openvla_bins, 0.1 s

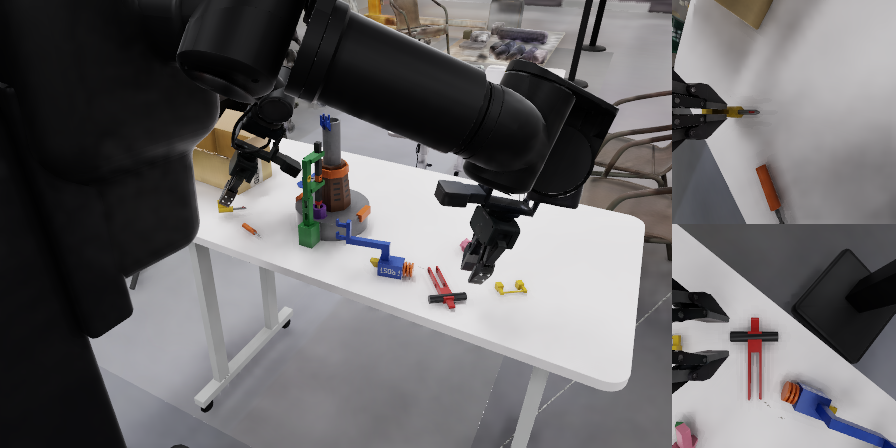R 255 87 934, -25 84 48, -13 -52 85, 33. L -266 -61 1221, -49 78 38, 16 51 -84, 6. Camera 631, -1 -85 -52

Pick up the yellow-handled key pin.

128 128 128 128 128 128 80 128 130 129 128 128 128 0
